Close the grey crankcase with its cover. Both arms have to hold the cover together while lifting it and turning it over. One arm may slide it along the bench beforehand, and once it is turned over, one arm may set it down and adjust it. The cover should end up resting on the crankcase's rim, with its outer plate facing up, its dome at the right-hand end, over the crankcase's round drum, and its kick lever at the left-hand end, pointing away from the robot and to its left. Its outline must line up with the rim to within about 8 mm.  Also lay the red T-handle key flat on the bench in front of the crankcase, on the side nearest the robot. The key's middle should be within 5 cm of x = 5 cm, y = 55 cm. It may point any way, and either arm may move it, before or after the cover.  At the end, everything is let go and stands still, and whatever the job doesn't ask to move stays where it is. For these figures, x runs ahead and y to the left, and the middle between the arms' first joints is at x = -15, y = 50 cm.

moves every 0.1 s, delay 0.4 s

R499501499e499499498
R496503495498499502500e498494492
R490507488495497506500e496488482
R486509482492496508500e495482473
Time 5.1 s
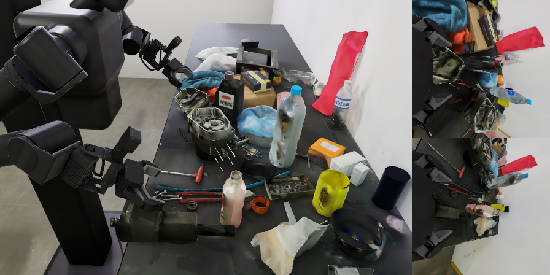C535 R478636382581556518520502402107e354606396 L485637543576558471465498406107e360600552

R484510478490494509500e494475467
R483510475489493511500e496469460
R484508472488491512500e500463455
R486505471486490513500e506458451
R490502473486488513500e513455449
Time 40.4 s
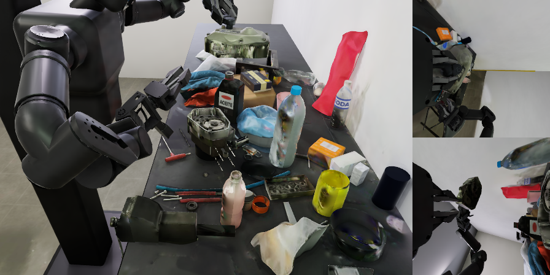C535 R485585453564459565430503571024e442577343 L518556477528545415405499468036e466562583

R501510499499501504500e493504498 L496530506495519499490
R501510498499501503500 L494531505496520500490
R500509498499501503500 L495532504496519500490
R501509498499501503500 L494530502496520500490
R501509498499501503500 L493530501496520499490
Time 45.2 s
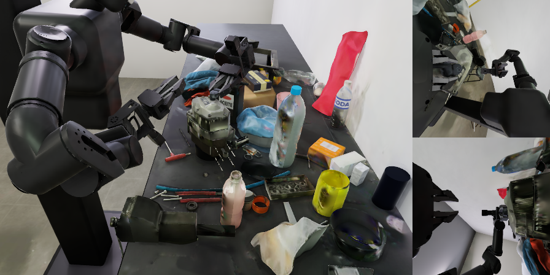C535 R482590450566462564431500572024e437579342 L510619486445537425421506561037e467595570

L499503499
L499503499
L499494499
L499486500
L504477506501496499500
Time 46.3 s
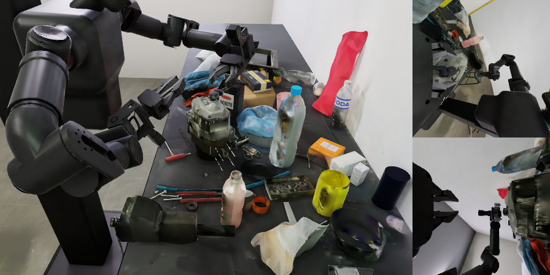C535 R482590450566462564431500572024e437579342 L512608488451536421417506555060e466591574

L501499503
L500502500
L500502500
L500503500
L500503500
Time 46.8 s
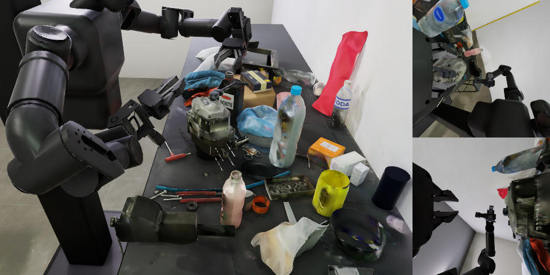C535 R482590450566462564431500572024e437579342 L517598495463536414409506541060e462584581

L500503500
L500503500
L500503500
hold
hold
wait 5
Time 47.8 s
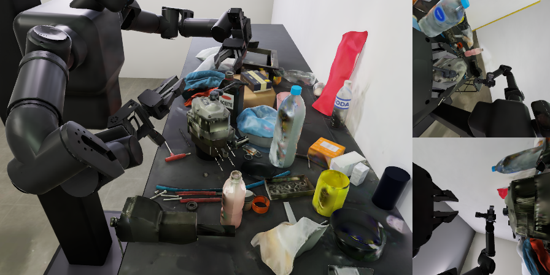C535 R482590450566462564431500572024e437579342 L517599495463537414409506541060e462584581

hold
hold
hold
hold
hold
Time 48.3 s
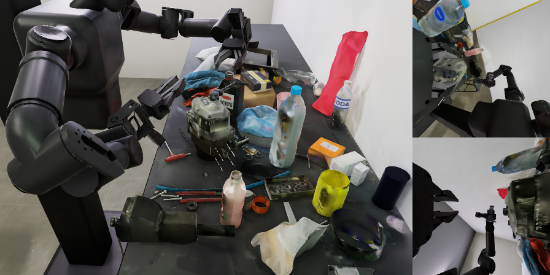C535 R482590450566462564431500572024e437579342 L517599495463537414409506541060e462584581

hold
hold
hold
hold
hold
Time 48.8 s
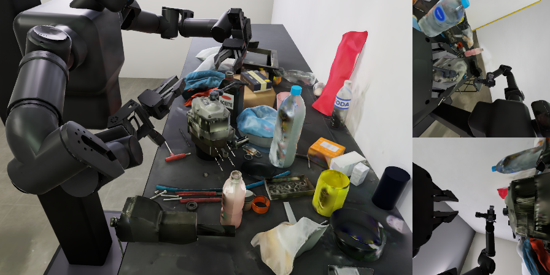C535 R482590450566462564431500572024e437579342 L517599495463537414409506541060e462584581

done
